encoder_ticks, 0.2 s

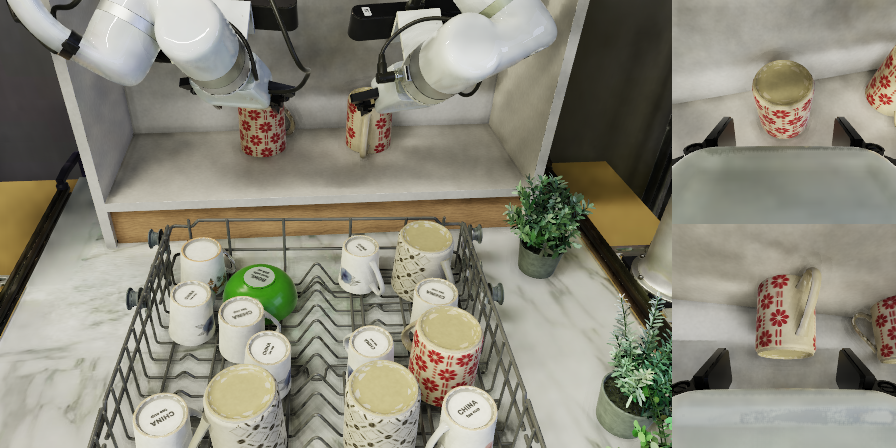R joints -10 -8 -40 -72 51 119, 234 -117 205, 79 15 -59, -20 98 -2, 85. L joints 12 -8 -44 66 50 -111, 236 106 212, 75 -14 -65, -20 -98 -1, 85. Camera -619 48 601, 80 -8 -59, -9 -100 1
1936,1955,1598,1226,2631,3399,85,2184,1962,1545,2799,2616,784,85

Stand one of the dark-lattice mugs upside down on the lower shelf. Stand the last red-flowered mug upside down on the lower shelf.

2009,1890,1582,1348,2688,3320,89,2092,1913,1529,2735,2707,803,89
